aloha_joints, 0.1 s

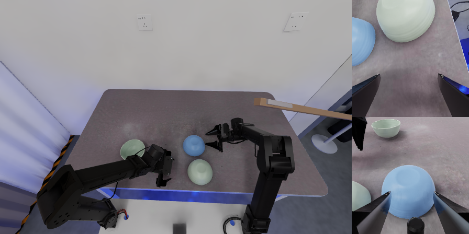R joints 1 115 75 -36 -64 -75, 393 -145 82, 8 89 -44, 99 -11 -3, 62. L joints -41 81 37 -10 16 57, 224 47 52, 23 -58 -78, -93 10 -35, 86. Camera -63 8 800, 65 3 -76, 5 -100 0
[-0.718, 1.416, 0.653, -0.175, 0.284, 0.996, 0.97, 0.012, 2.014, 1.314, -0.636, -1.113, -1.316, 0.70]

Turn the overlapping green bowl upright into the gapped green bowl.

[-0.820, 1.464, 0.511, 0.230, 0.262, 0.616, 0.99, -0.058, 1.875, 1.098, -0.750, -1.141, -1.548, 0.69]
